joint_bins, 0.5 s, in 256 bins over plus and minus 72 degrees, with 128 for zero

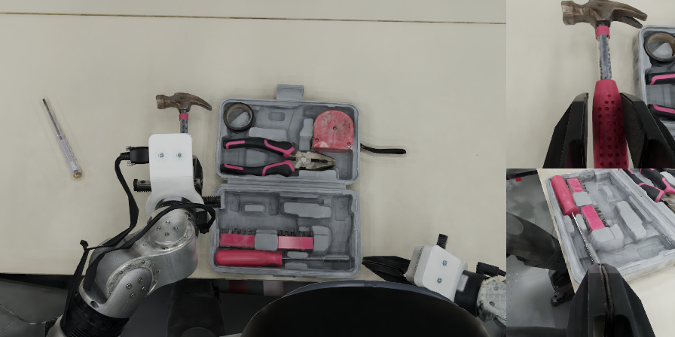R joints -34 -81 96 -9 40 -39 11, 154 -97 51, 27 85 -45, 95 -31 -1, 0. L joints -4 28 -13 -36 -64 51 57, 268 149 66, 75 11 -65, 12 -99 -3, 22. Camera 76 46 728, 27 2 -96, 7 -100 0

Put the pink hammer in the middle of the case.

128 128 128 128 128 128 128 0 129 149 122 125 135 127 89 0
